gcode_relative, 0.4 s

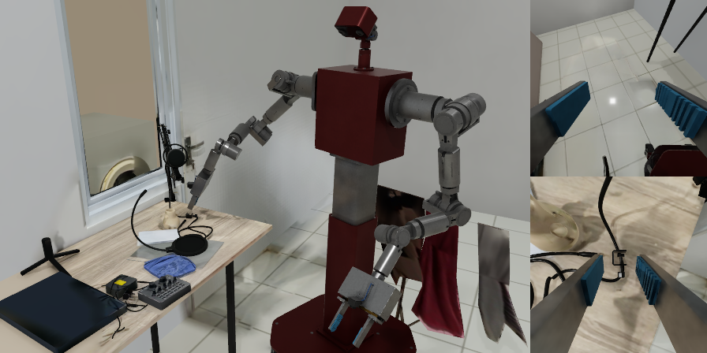R 327 -585 64, 28 -32 -90, -74 -67 1, 38. L 449 378 52, 72 2 -70, -2 -100 -4, 74. Base. Camera 1250 1017 855, -60 -72 -34, -77 64 0

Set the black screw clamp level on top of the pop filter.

T1 G91 G1 X-1.3 Y-3.2 Z-2.5 A0.0 B0.0 C0.0 S36.5
